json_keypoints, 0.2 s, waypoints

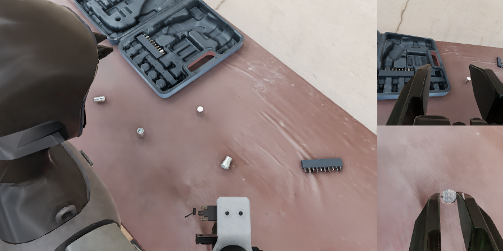R 176 -153 50, 40 49 -77, 73 -68 -5, 15. L 216 221 171, 92 -35 -18, -29 -91 29, 39. Camera 39 -212 710, 30 34 -89, 75 -67 0
{"right": {"points": [127.6, -211.7, 142.4, 163.2, -140.7, 50.7, 188.7, -164.3, 48.9]}, "left": {"points": [106.1, 263.7, 192.8, 207.6, 194.7, 179.3, 224.7, 248.1, 162.3]}}

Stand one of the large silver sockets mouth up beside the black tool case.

{"right": {"points": [160.8, -203.0, 168.7, 181.8, -116.9, 87.2, 195.2, -129.7, 79.6]}, "left": {"points": [99.7, 226.1, 195.1, 199.3, 153.4, 192.4, 218.2, 202.9, 169.8]}}
